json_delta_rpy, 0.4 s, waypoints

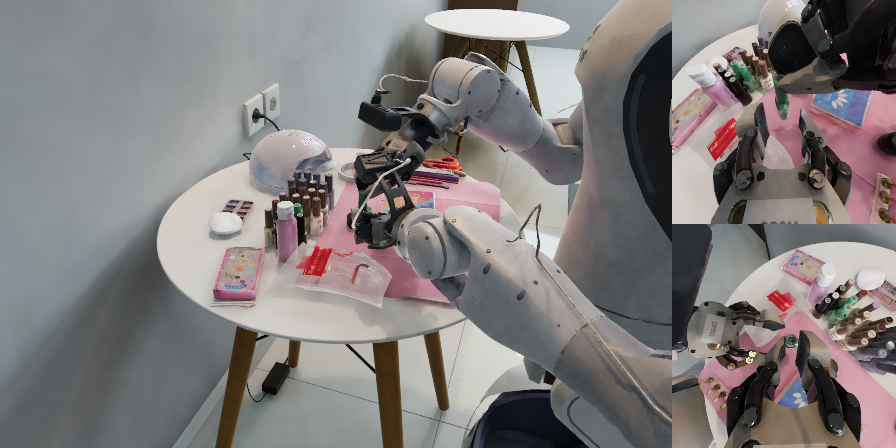R 422 26 124, 49 62 -61, 79 -62 0, 13. L 411 44 82, 66 -67 -34, -71 -70 0, 42. Camera 183 820 554, 30 -81 -51, -94 -35 1

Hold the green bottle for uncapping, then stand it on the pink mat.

{"right": {"position": {"x": 0.0, "y": 0.1, "z": -0.1}, "rotation": {"roll": -0.1, "pitch": 0.0, "yaw": 0.0}, "grip": 0.00}, "left": {"position": {"x": 9.4, "y": -9.3, "z": -1.1}, "rotation": {"roll": 0.1, "pitch": 0.2, "yaw": 0.2}, "grip": 0.33}}
